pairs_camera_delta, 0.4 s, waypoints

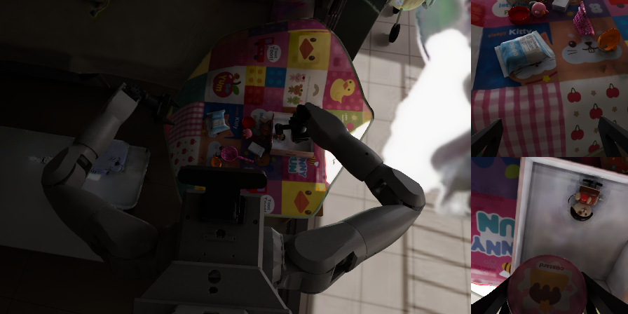R 270 -93 1303, 0 36 93, -10 -93 36, 56. L -275 -191 1322, 75 36 55, -19 92 -34, 89. Camera 1322, 0 -35 -94

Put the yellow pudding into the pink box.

R: position x=+50 y=-11 z=+58 rotation rx=+1.4 ry=+2.4 rz=+6.5 grip=-41 | L: position x=+0 y=+0 z=+0 rotation rx=+0.1 ry=+0.0 rz=+0.0 grip=+1
